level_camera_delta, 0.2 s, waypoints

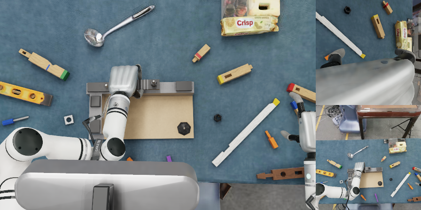R 375 949 118, -34 81 48, 7 -49 87, 106, tips 1 72 142, -5 164 144, -17 78 93, -35 75 87, -51 83 81. L -56 1041 228, 50 87 3, -5 -1 100, 31, tips -1 89 121, 19 118 150, 18 80 75, 34 84 73, 51 87 68. Camera 1136, 0 99 15, 100 0 0

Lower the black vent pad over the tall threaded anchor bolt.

Rt500500500 L499507499500500500469t500500500i500500500
